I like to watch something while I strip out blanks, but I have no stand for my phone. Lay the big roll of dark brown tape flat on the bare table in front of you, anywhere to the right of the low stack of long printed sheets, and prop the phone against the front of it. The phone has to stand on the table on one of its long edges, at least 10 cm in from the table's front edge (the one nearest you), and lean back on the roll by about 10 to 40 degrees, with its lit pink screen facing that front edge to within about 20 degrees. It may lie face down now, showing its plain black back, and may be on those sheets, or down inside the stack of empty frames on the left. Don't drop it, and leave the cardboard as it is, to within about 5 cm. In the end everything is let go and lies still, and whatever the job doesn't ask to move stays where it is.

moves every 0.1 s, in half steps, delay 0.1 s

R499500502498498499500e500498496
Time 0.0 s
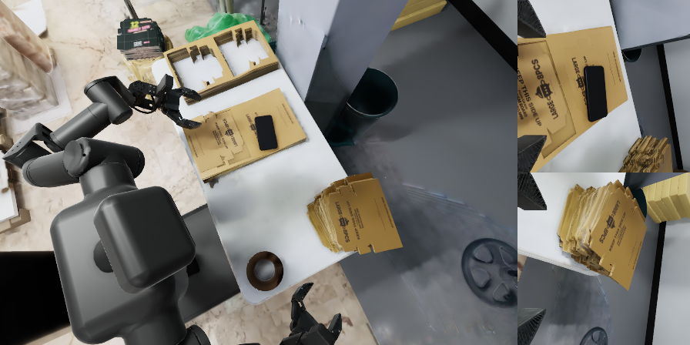C573 R555709216561557555567500426108e443697165 L450711376581558504505500400108e344665308

R494502506493488496500e500490479
R486508513485476494500e500476456
R473522519478464494500e501464436
R457534527473452494500e504450424
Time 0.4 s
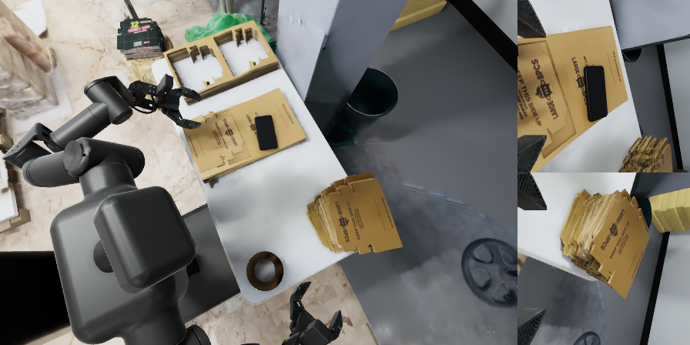C573 R554709218557559558575493434108e443694160 L450711376581558504505500400108e344665308

R437548531468442496500e508438417
R412562531465434501500e514428414
R387574526465426505500e522422416
R369584513465424510500e527418423
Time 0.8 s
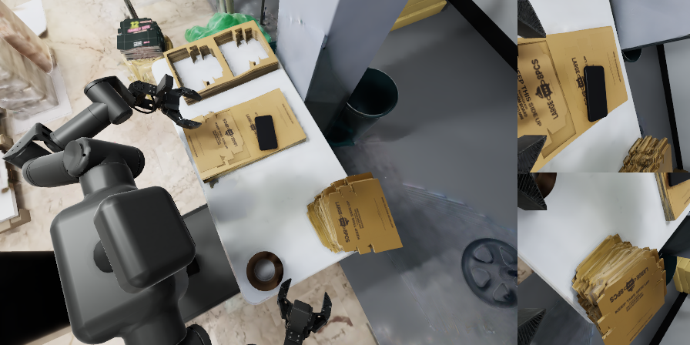C573 R540717225532570563595480474108e445682144 L450711376581558504505500400108e344665308

R354588498465424513500e533418434
R350580482470426517500e538424445
R356570467473432519500e538432457
R376556460477442517500e537444468
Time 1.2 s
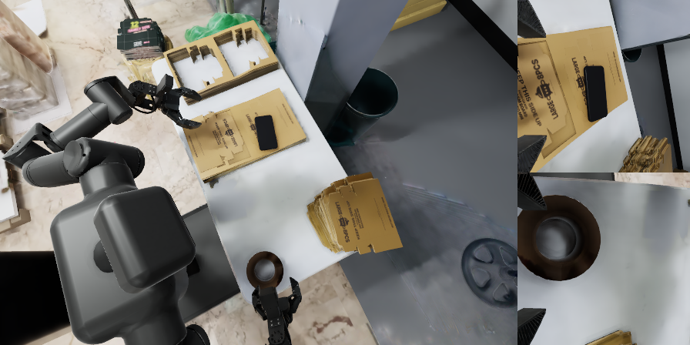C573 R512733225494584553595488530108e452667132 L450711376581558504505500400108e344665308

R403540461483456513500e528458479
R440524473488474509500e517474487
R474512485494490503500e507488495
R493504496
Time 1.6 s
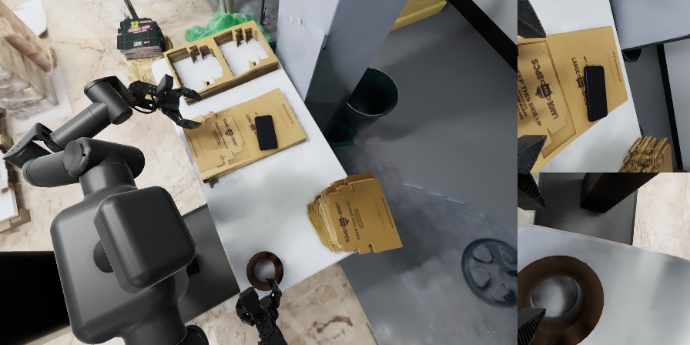C573 R496739219475588540584500554108e457660128 L450711376581558504505500400108e344665308

hold
hold
hold
R506516510500500500460
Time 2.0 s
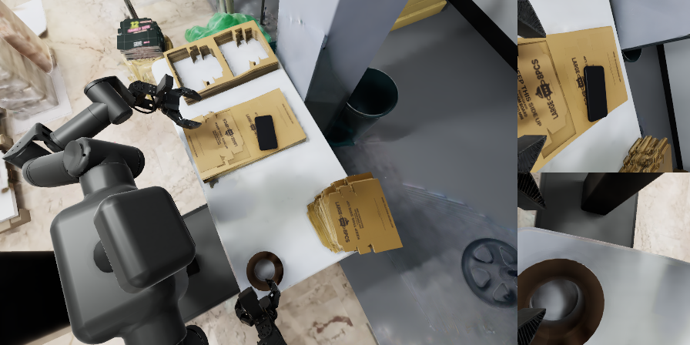C573 R495740218474588539584500555108e458660128 L450711376581558504505500400108e344665308

R511534522502500501460
R503542523500500500460
R496536519500500500475
R492528514500500500491
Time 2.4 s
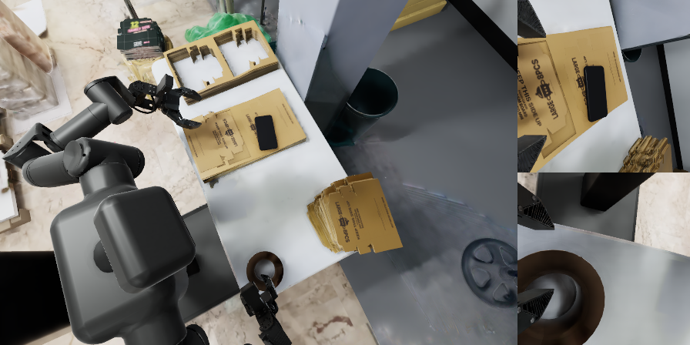C573 R496746222474588540584500555069e462662129 L450711376581558504505500400108e344665308

R496518507
R494514506
R497516505
R497516505
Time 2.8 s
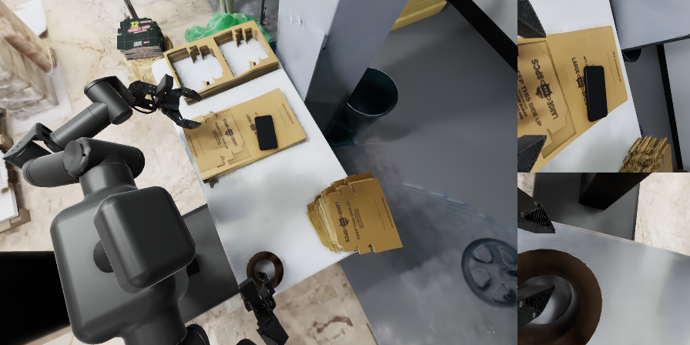C573 R495749224475588540584499555065e463664130 L450711376581558504505500400108e344665308

R497514505
R497512505
R497512505
R499514506
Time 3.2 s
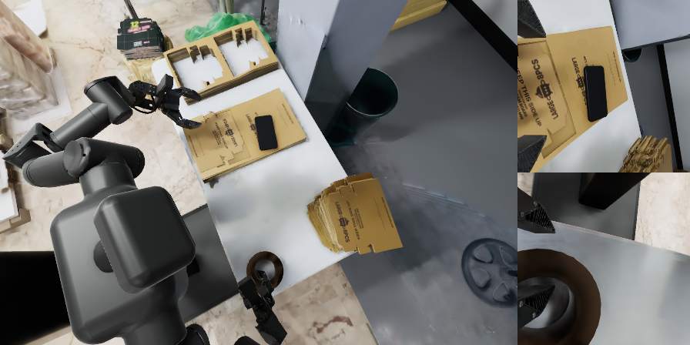C573 R494752225475588540584499555065e464665131 L450711376581558504505500400108e344665308

R500510504
R499504502501500503460
R500500500500500500460
R502500501500500500460
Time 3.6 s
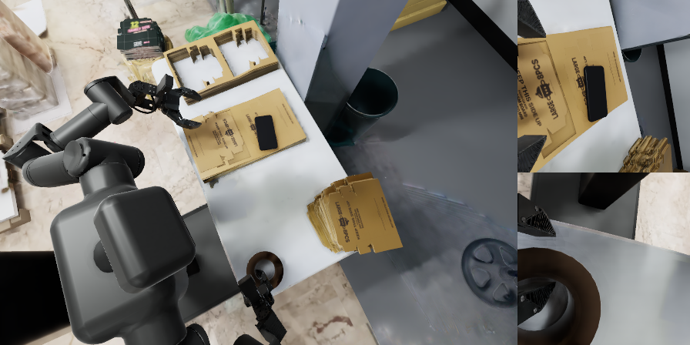C573 R494753225474588540584500555048e464666131 L450711376581558504505500400108e344665308

R500500500500500500462
R500500500499500502464
R500502500500500500464
R500502500500500500464
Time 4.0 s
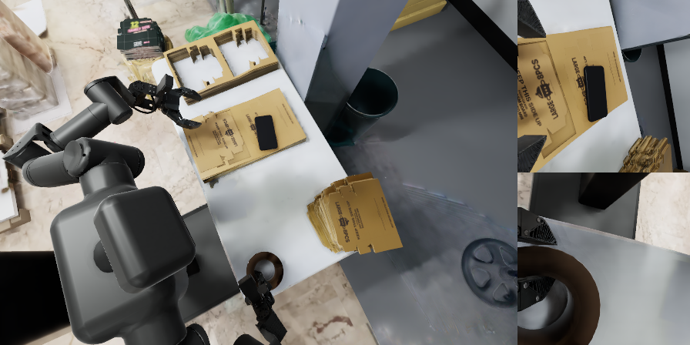C573 R494753226474588539583500555037e464666131 L450711376581558504505500400108e344665308

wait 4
R501462507499502502490
R503424515501504503490
R509412553504506500490
R514428577503510502490
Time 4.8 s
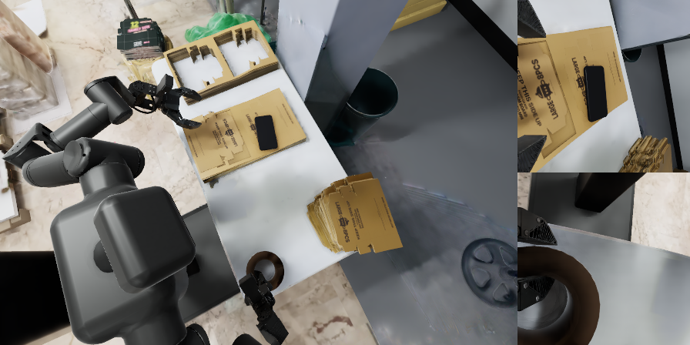C573 R494745227473588539585503552036e465667132 L450711376581558504505500400108e344665308

R513432595507508504490
R517432599508508502490
R514454565505504498490
R507476532506498497490
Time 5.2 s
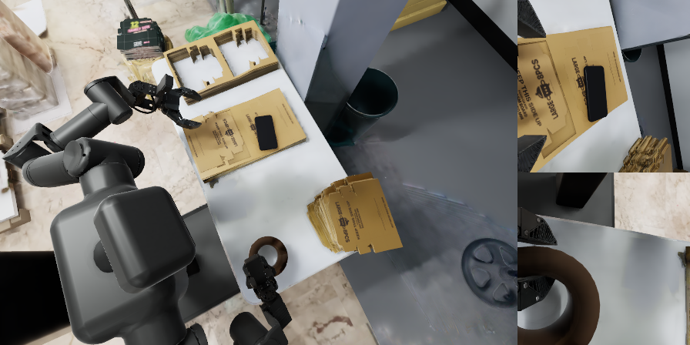C573 R496734242473586542589505546036e473676139 L450711376581558504505500400108e344665308

R502494508
R503496504
R501496503
R501496503
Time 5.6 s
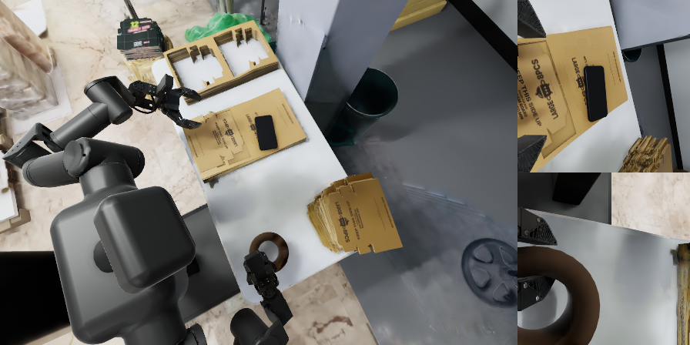C573 R496733244473586543588504547036e475677141 L450711376581558504505500400108e344665308

R501496503
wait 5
R504504505e503508506
R515516522502504501490e505524524
R527534545503504504490e513546546
R532546573504502505490e523562573
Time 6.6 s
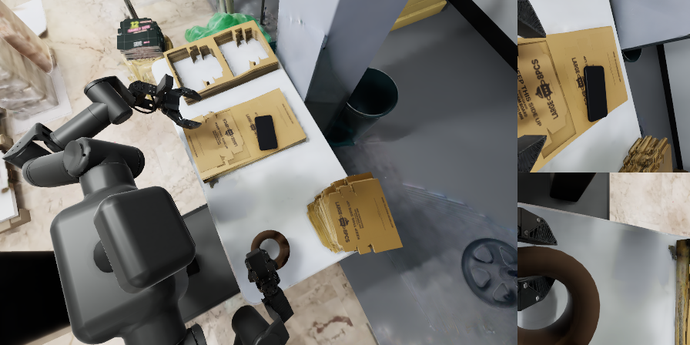C573 R498735247473585545589504546036e476681144 L450711376581558504505500400108e344665308

R533548601504496505490e535570598
R524546624503490502490e546566618
R517538641503482499490e557554631
R506528644500476496490e563536637
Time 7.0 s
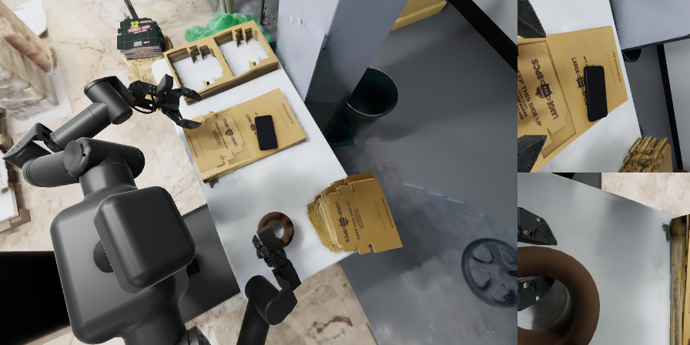C573 R503744267470584545587505549036e482692163 L450711376581558504505500400108e344665308

R502518634496474491490e562518634
R500510615493474487490e555504618
R501504588493478487490e544494594
R502500554496486491490e528492557
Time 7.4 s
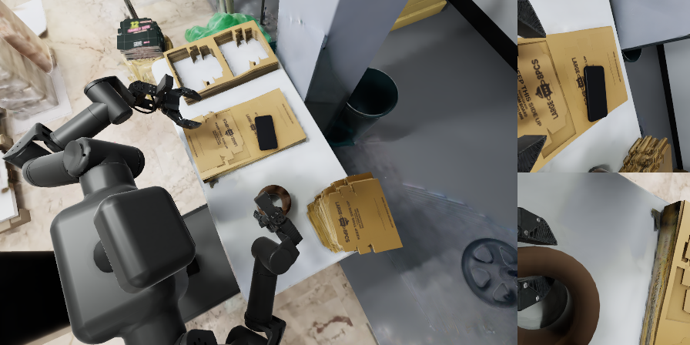C573 R503748293468587537577501564036e493697187 L450711376581558504505500400108e344665308

R504500521498494495490e512496523
R503502504
hold
hold
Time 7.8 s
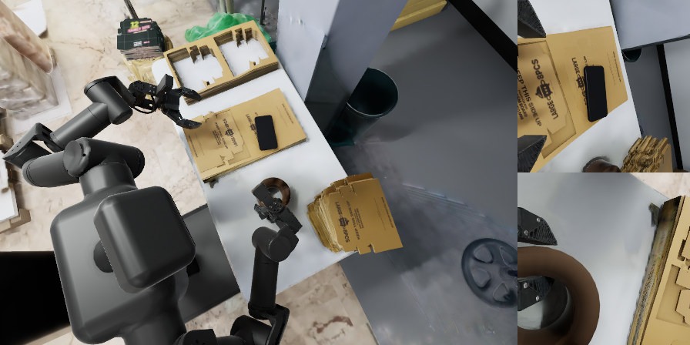C573 R503748296469588536575500566036e495696192 L450711376581558504505500400108e344665308

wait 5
R500504500
R500508500
R500510500
R498514499
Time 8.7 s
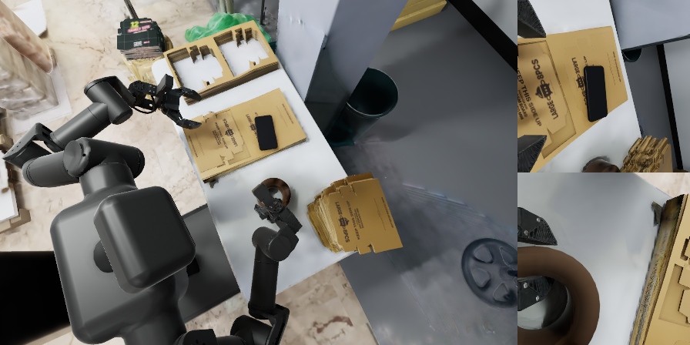C573 R504749296469588535575500566036e495696192 L450711376581558504505500400108e344665308

R498512499
R497512498
R497512501
R496512500
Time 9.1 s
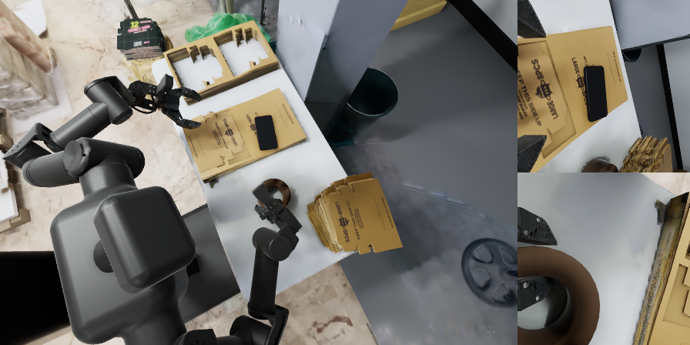C573 R504751296469588535575500566036e495696192 L450711376581558504505500400108e344665308

R496512500
R496514500
R496512500e506496497
R497514498e506496497
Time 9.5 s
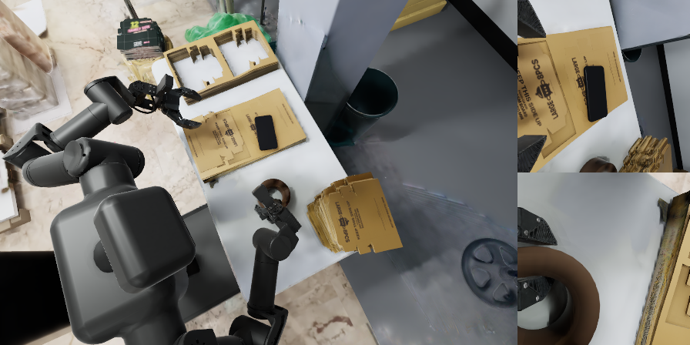C573 R504753296469588536575499566036e494697192 L450711376581558504505500400108e344665308

R500500500500500500490
hold
hold
hold
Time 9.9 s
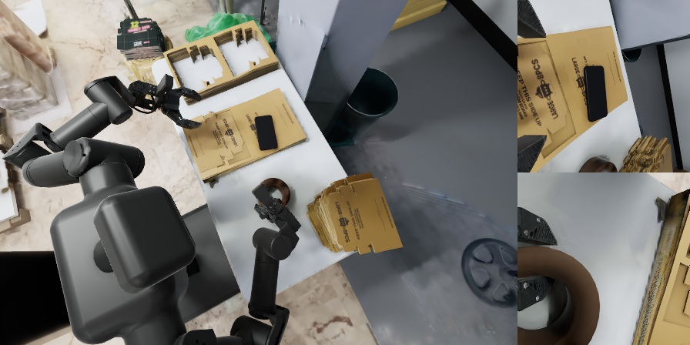C573 R504753297469588536575499566036e495696192 L450711376581558504505500400108e344665308

hold
R498502499500500500524
R498502499500500500524
R498502499500500500522
R499504497500500500510
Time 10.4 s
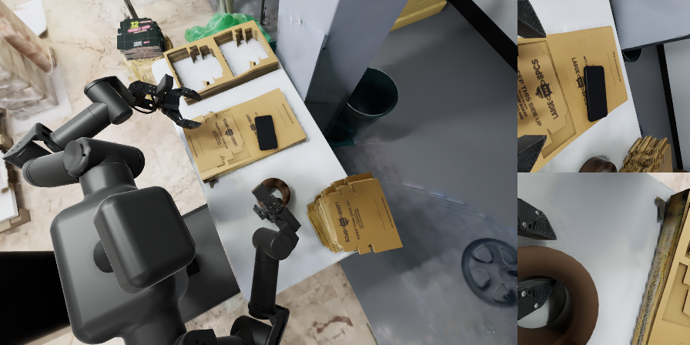C573 R504753297470588537575498566053e495696192 L450711376581558504505500400108e344665308

hold
hold
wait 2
R508478491
R515456481
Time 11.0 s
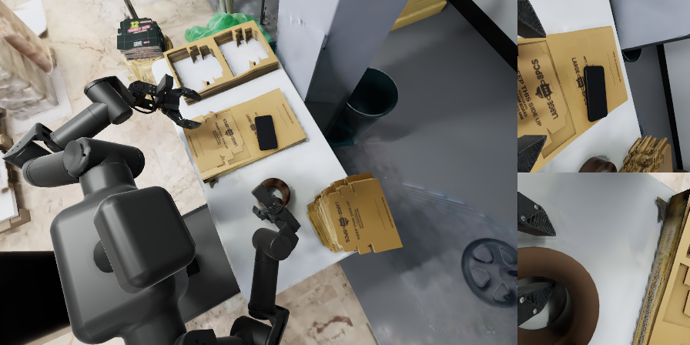C573 R503752296469588536575499567059e496695191 L450711376581558504505500400108e344665308

R528424475502498497500
R533406470504494493500
R526410482508488482500
R515426494513482473500
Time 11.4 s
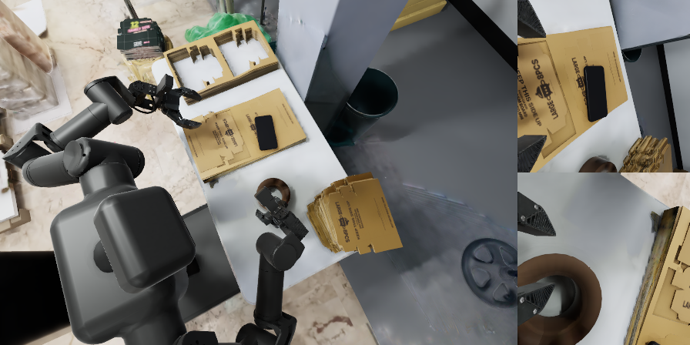C573 R508739291471588537572495569059e500693187 L450711376581558504505500400108e344665308

R500440500514476471500
R500446500511478472500e529470473
R500446500511478472500e531468474
R500444500514476471500
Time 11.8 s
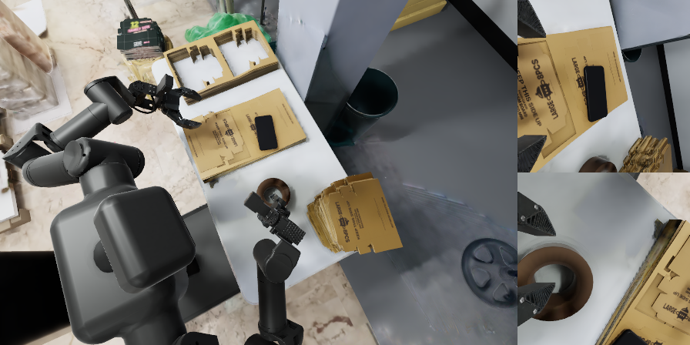C573 R508727291482589541559476577059e504688182 L450711376581558504505500400108e344665308

R499446502514478471500
R500448500511478472500
R497446501511478472495
R501446503514478471495
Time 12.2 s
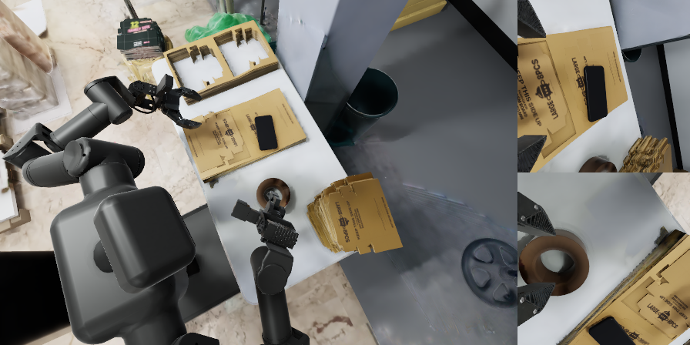C573 R508715291494588548537458583058e509683177 L450711376581558504505500400108e344665308

R499446502514478471495
R500446500512478470500
R500444500512478470500
R499446502513478473500
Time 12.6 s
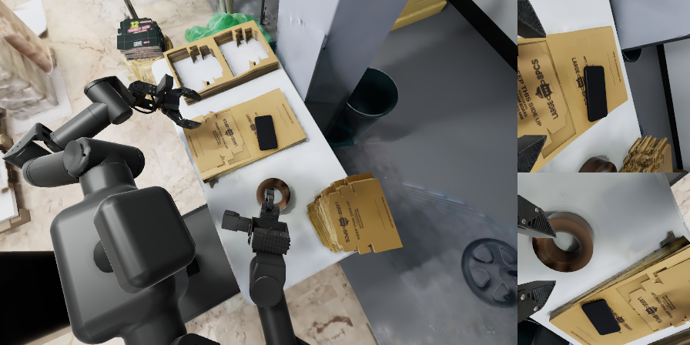C573 R507706291502584554516446583054e511679173 L450711376581558504505500400108e344665308

R502446501513478473500
R502444501514480471500
R502444501514480471500
R500444500512478470500
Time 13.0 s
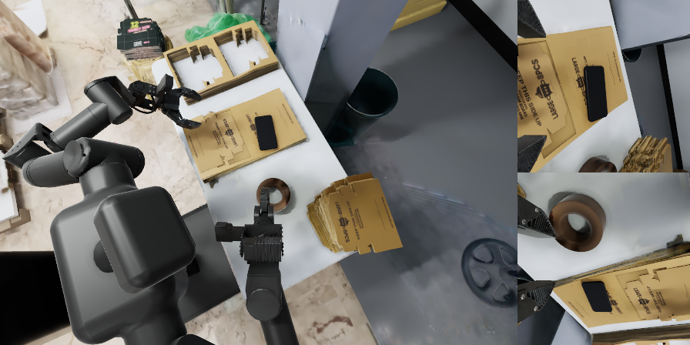C573 R506695292508577563492438578054e513673169 L450711376581558504505500400108e344665308

R504464500508488482500
R504484500503498495500
R503498499
R502498501
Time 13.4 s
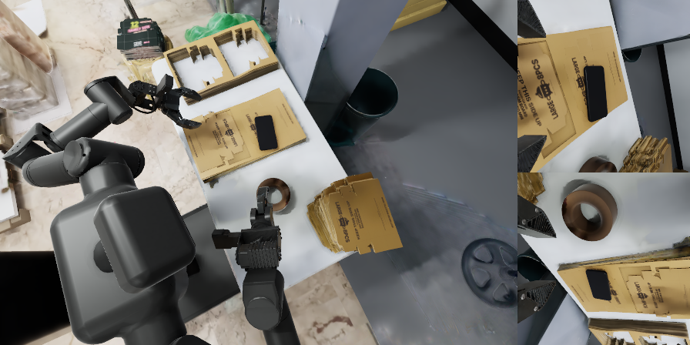C573 R506690292511574567481436574054e515670166 L450711376581558504505500400108e344666308

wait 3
L503502499e502504501
L514508499499504497500e509516505
L530518496500508496500e520532514
L547526494501514494500e530546519
L564532488500520491500e543558529
L583538483501524489500e557566534
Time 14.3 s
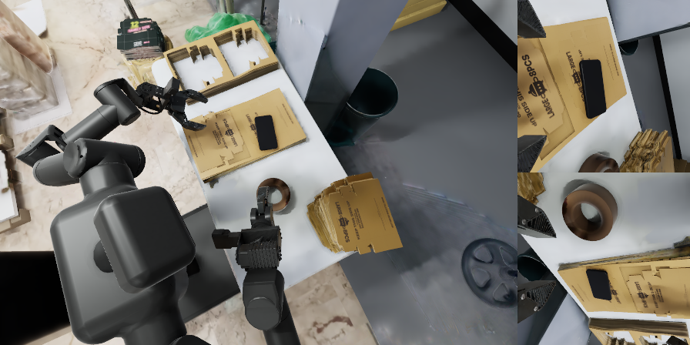C573 R506690292511574567481436574054e515670166 L457715375583556499498501400108e349672311

L598544473502528492500e567570540
L609546461506536494500e580568545
L619548452508542498500e592564552
L623550445512546502500e603558558
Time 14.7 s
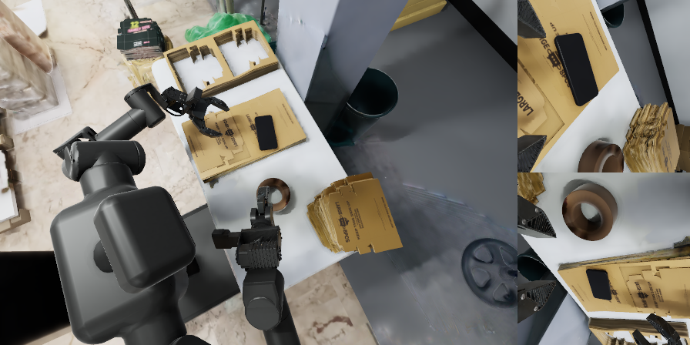C573 R506690292511574567481436574054e515670166 L475725369582554482475505403108e363685319

L623546441518552505500e611548560
L616546441522554510500e616536563
L602546450528556516500e619522562
L587542460532556520500e617508561
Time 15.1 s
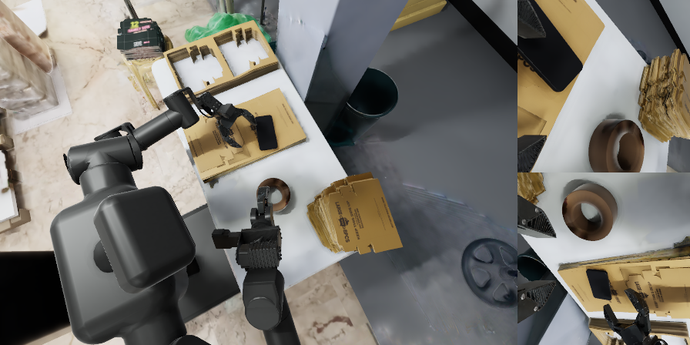C573 R506690292511574567481436574054e515670166 L497736358567564462442514420108e384693331

L572538479537554523500e614494562
L554534503542550528500e607482558
L538528526545546530500e600472554
L525516546547540531500e590466548
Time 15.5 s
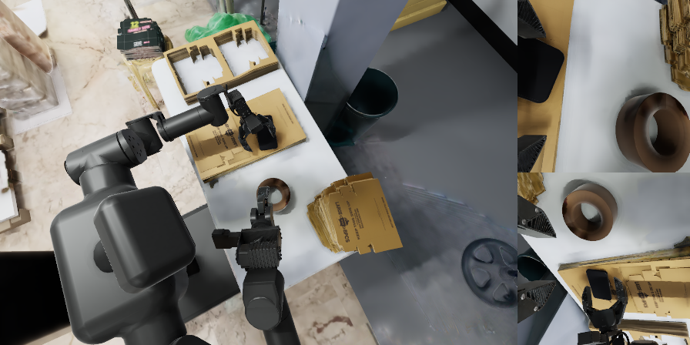C573 R506690292511574567481436574054e515670166 L509746356534587465412517456108e407691343

L513506562546532533500e578462544
L504496571542526531500e566460537
L498488572537520528500e556462531
L495486566531514522500e542468524
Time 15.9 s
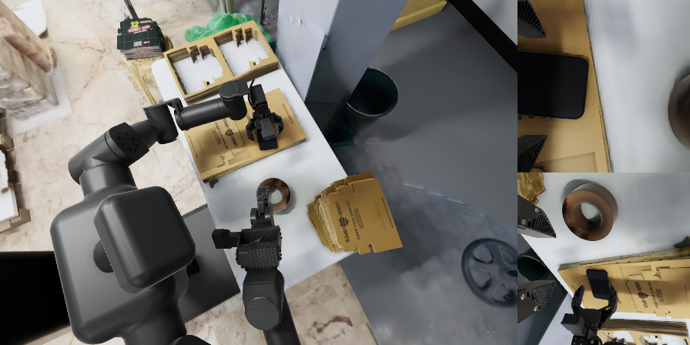C573 R506690292511574567481436574054e515670166 L509747367511598486403507476108e420686350

L496486553523510516500e530476517
L497490533515506511500e517484510
L498494515506502506500e509492505
L500498504
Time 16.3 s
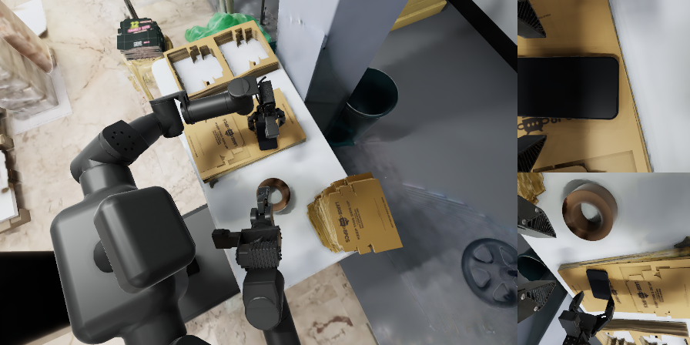C573 R506690292511574567481436574054e515670166 L508745376500600500402500482108e425681353

hold
hold
hold
L498504499500500500493
L499506497500500500493
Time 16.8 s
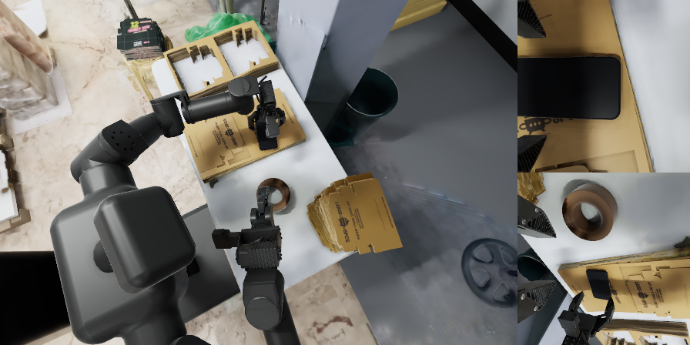C573 R506690292511574567481436574054e515670166 L508745376500600500402500482108e426681353

L499510497500500500494
L500512496e494490510
L498514495e493488512
L498508499
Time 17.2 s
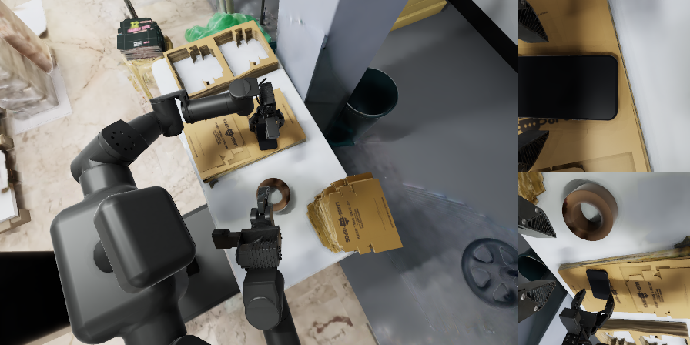C573 R506690292511574567481436574054e515670166 L508747376500600500402500482101e425681354

L503506495
L503508495
L501510494501502498500
L500510496e494490510
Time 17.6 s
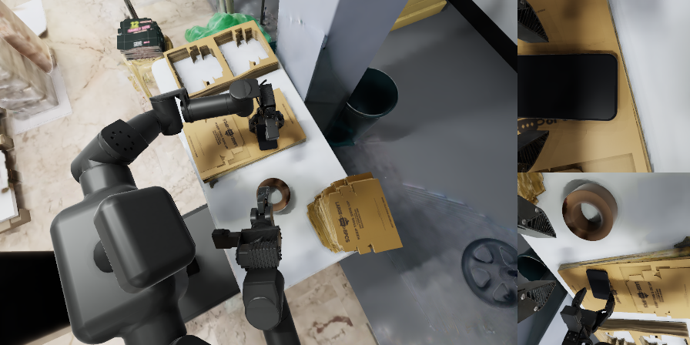C573 R506690292511574567481436574054e515670166 L508748375500600500402500482101e425680355

L498510495e496486511
L500506500
L502508497
L501510498
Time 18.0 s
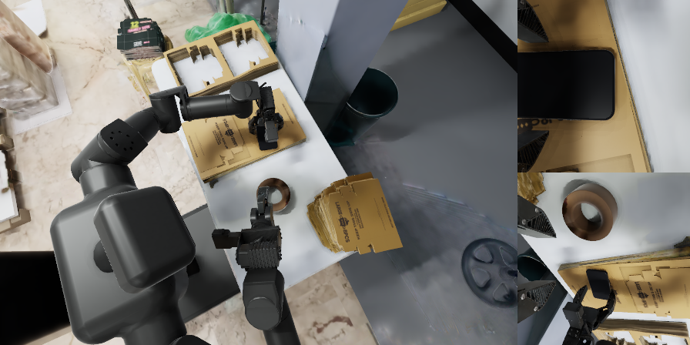C573 R506690292511574567481436574054e515670166 L508750375500600501401500483101e424679356

L501512498
L501510498
L499512497e501492507
L501512498e500490509
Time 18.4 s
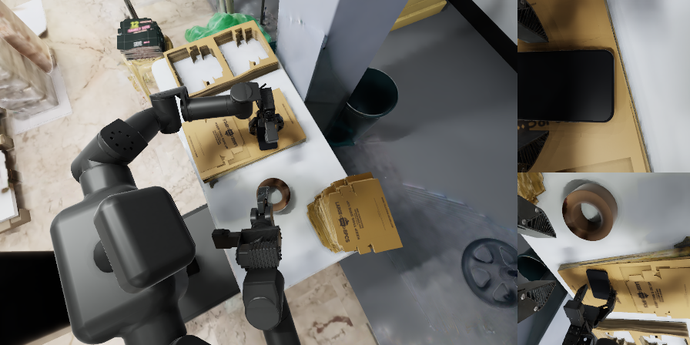C573 R506690292511574567481436574054e515670166 L508752374500600500401500483101e424679356

L498508503
L502508501
L499510502
L500508500
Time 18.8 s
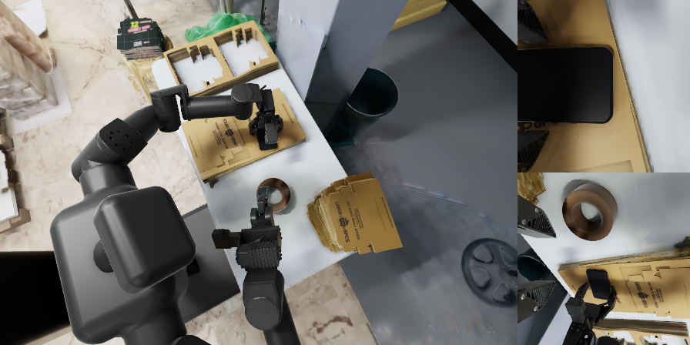C573 R506690292511574567481436574054e515670166 L508754375500600501401500483101e424678357

L501510498
L501512498
L501510498
L500500500
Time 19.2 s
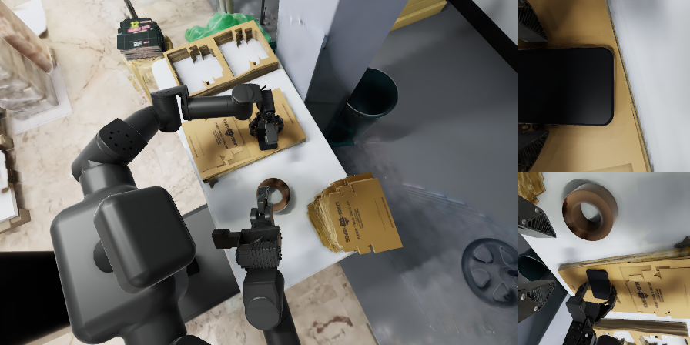C573 R506690292511574567481436574054e515670166 L508754375500600501401501483103e425678356

L500500500
hold
hold
L500488500500500500483
L500476500500500500484
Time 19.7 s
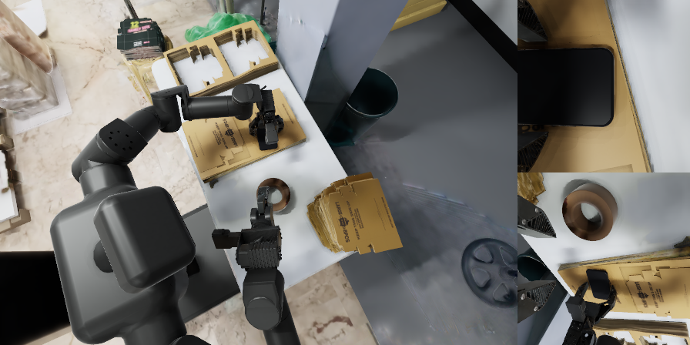C573 R506690292511574567481436574054e515670166 L508754375500600501401500483102e425678356

L500480500500500500460
L502492501501500498460
L500498500500500500460
L498502499500500500460
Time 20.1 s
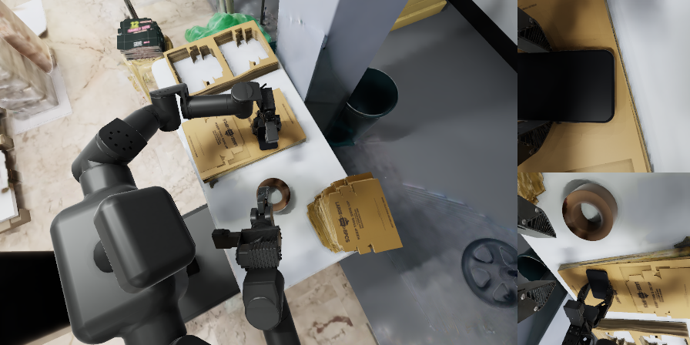C573 R506690292511574567481436574054e515670166 L509751375500600501401501483080e424677357

L499502497500500500460
L499502497500500500460
L498466499
L498430499
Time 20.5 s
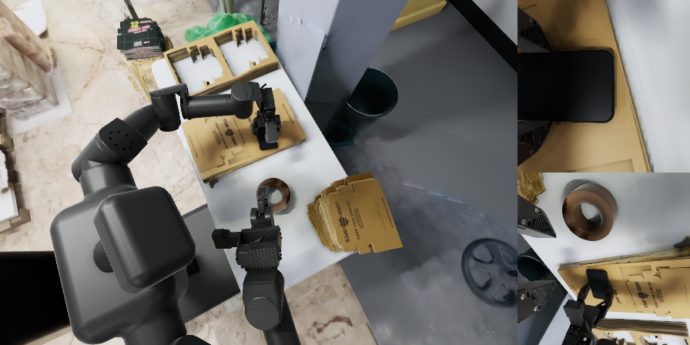C573 R506690292511574567481436574054e515670166 L508751375500600501401500483080e424677357

L507440504
L511472504e500486512
L504494500e501490507
L505494503
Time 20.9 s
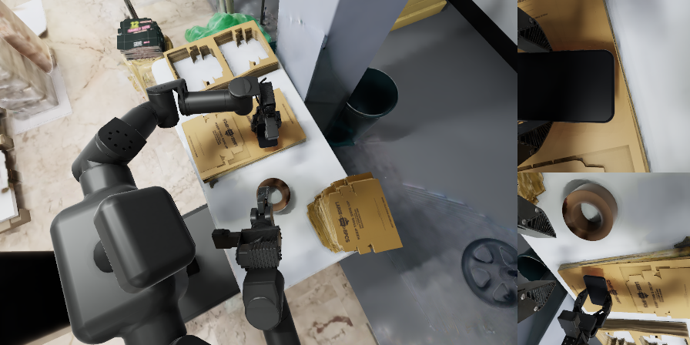C573 R506690292511574567481436574054e515670166 L508743374499600501401500483080e423675359

L505492503
L505494503
L503494502
L503496502
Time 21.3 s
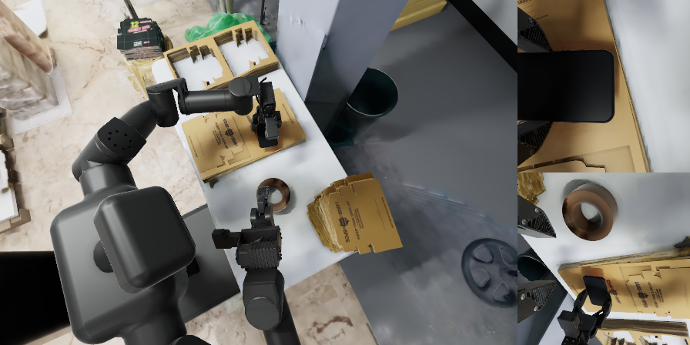C573 R506690292511574567481436574054e515670166 L508743375500600501401500484080e423674360

hold
hold
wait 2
L502500492497498498490e498502499
L511494472490492494490e497506498
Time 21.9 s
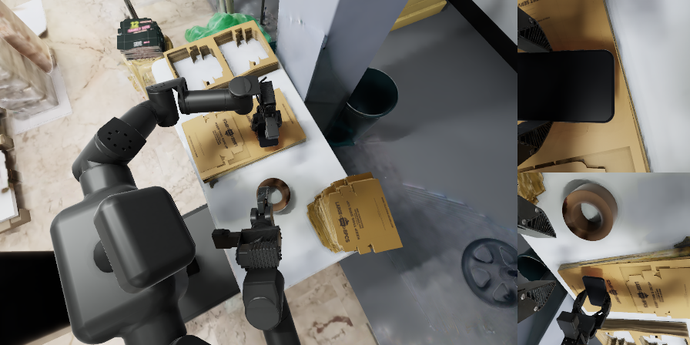C573 R506690292511574567481436574054e515670166 L509742374501600500401501483080e423675359

L521488443479486488490e492510493
L529480413469482485490e490516490
L527470391462480486490e487522486
L523460378456476484490e484524484
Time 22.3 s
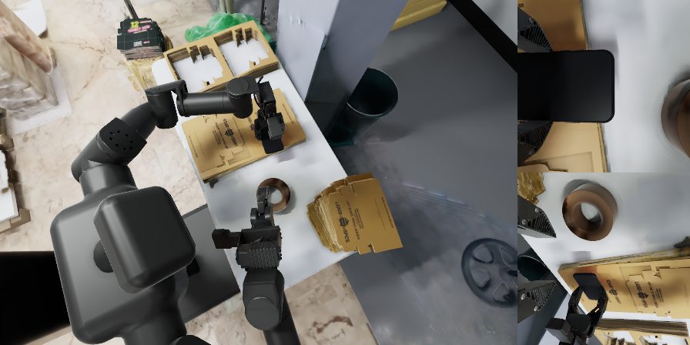C573 R506690292511574567481436574054e515670166 L513739362509598484404505471080e422676358

L515452371451474489490e478526483
L503448369448474494490e479526481
L491444369448474498490e477526480
L477442374450478504490e472526480
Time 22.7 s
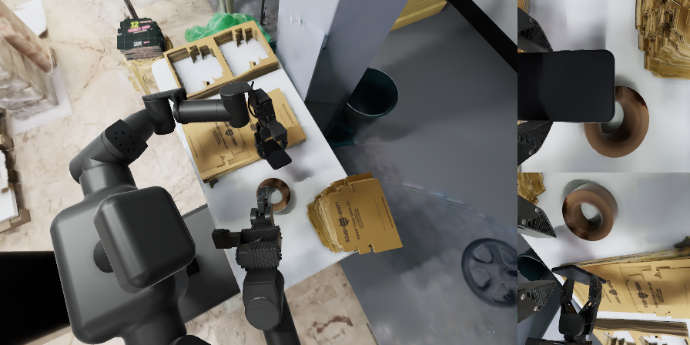C573 R506690292511574567481436574054e515670166 L516729336522586454412497452080e418681355

L464444381452482507490e475524479
L456448395457486510490e474522481
L452454411464490514490e478518483
L456462427473494512490e483514486
